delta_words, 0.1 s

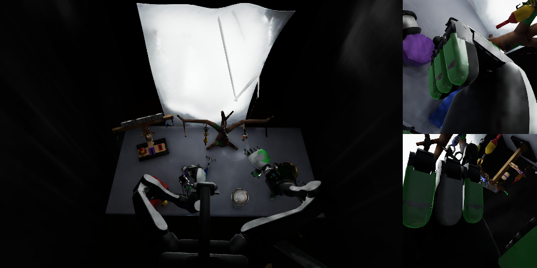R 261 1119 564, -61 77 19, 32 46 -83, 95, tips 33 134 68, 38 10 78, 23 75 5, 37 73 -8, 46 76 -27. L -88 1260 558, -52 71 47, 52 -17 84, 90, tips 13 -131 83, 18 -15 87, 17 -74 18, 35 -74 8, 51 -73 -3. Camera 1291, 0 83 56, 100 0 0

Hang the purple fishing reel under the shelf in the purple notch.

R left 2 down 1 near 1 L left 3 down 4 away 3 tipnear 1 open 6t500500500i500500500
